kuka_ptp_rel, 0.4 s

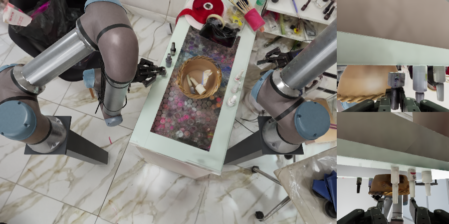R joints 38 -73 134 -76 -63 -172, 271 -405 84, -16 96 -22, -99 -17 1, 45. L joints 22 -23 132 -284 -102 2, 275 13 52, 18 -98 -8, 98 18 0, 16. Camera -206 -8 897, 33 -1 -95, 0 -100 1

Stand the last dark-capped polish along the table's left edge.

R: GRIP(45.2)
L: PTP_REL {A1 0.20, A2 0.21, A3 -0.15, A4 0.06, A5 -0.26, A6 -0.66}
L: GRIP(0.1)
